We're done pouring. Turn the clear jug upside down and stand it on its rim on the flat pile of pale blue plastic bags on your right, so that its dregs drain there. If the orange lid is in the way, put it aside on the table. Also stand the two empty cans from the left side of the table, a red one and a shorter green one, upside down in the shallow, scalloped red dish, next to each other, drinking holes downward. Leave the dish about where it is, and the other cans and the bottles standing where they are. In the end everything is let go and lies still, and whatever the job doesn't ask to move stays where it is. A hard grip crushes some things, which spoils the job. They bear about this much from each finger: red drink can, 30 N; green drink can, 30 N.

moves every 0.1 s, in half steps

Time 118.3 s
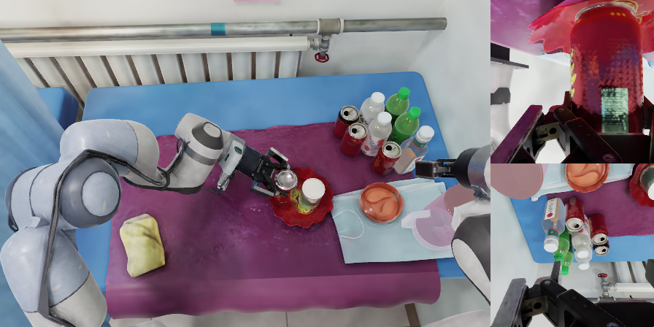C564 R601686339498587549400500497088e621652190 L533758359585539464538502593065e424653310

L523540505
L517528506
L513522507
L509516506505500497523
L507516506504500499523
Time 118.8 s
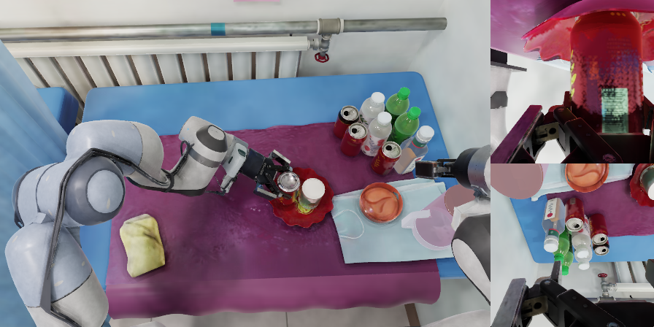C564 R601686339498587549400500497088e621652190 L535761359585539465537503593072e425656312

L507516504504502499523
L507514504504502499510
L509514504
L510512502
L510512502
L510512502
L510512502
L510512502
L510512502
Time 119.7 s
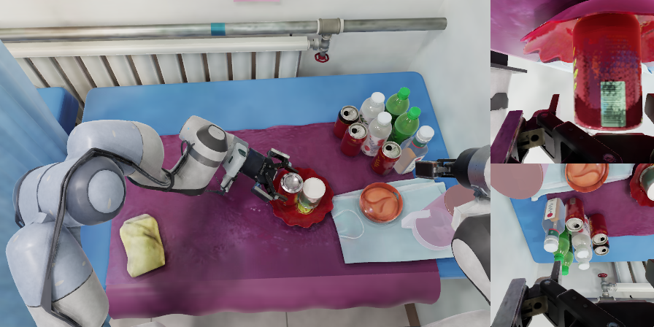C564 R601686339498587549400500497088e621652190 L535762359585539464538502593088e425656312

L494502507
L478488513
L454468522
L434446526
L420418527
